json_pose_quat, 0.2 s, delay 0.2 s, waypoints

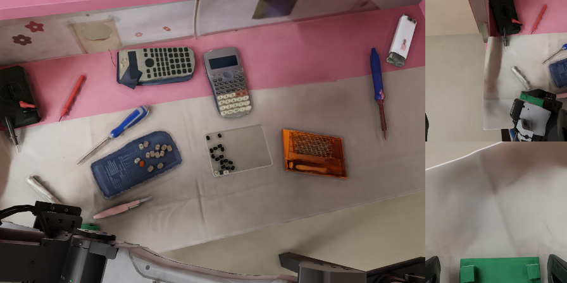R 228 279 26, 21 56 -80, 94 -35 0, 83. L 278 351 305, 48 -1 -87, -3 -100 0, 98. Camera 203 42 582, 24 -16 -96, -21 -97 10
{"right": {"position": [0.228, 0.279, 0.026], "rotation": [0.179, -0.780, -0.542, -0.257], "gripper": 0.083}, "left": {"position": [0.278, 0.351, 0.305], "rotation": [0.002, 0.968, -0.013, 0.251], "gripper": 0.098}}

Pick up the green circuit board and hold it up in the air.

{"right": {"position": [0.228, 0.275, 0.013], "rotation": [0.168, -0.786, -0.541, -0.247], "gripper": 0.082}, "left": {"position": [0.279, 0.351, 0.305]}}
